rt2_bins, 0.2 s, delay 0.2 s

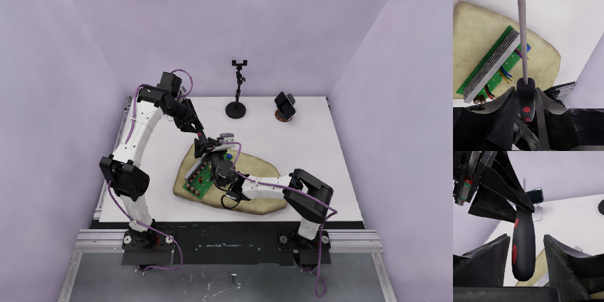R 320 87 245, 93 33 13, 36 -84 -41, 47. L 369 111 260, 31 -43 -85, 24 -83 51, 24. Camera -157 3 970, 51 0 -86, 0 -100 0

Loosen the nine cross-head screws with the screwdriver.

0 131 129 128 128 128 128 119 128 128 128 128 128 128 255
